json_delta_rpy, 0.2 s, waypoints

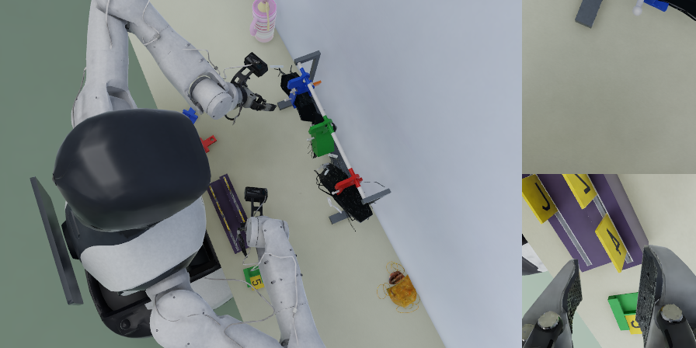R 232 -87 143, -7 26 -96, 88 -43 -18, 34. L 414 271 265, 66 15 -74, 36 -92 13, 119. Camera 193 -221 1330, 11 23 -97, 92 -40 1

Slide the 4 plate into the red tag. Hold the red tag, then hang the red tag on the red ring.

{"right": {"position": {"x": -10.1, "y": -4.2, "z": -13.7}, "rotation": {"roll": -7.6, "pitch": -3.2, "yaw": 14.6}, "grip": 0.28}, "left": {"position": {"x": -52.3, "y": 3.2, "z": -41.9}, "rotation": {"roll": -6.4, "pitch": 6.8, "yaw": 13.4}, "grip": 1.00}}
